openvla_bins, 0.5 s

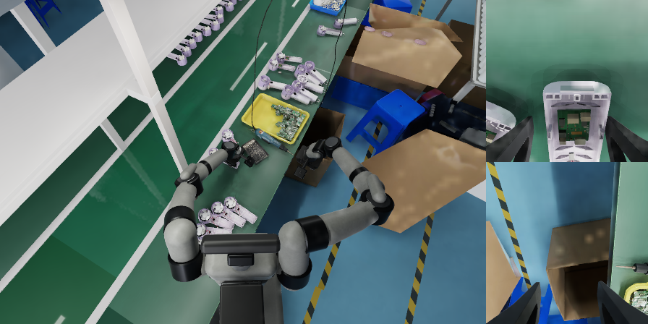R 288 12 1206, 5 41 91, -84 -47 26, 42. L -51 -1 1391, -8 44 89, -47 77 -43, 53. Camera 1245, 0 -49 -87

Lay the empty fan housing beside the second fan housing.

128 128 128 128 128 128 121 142 144 72 132 132 134 164
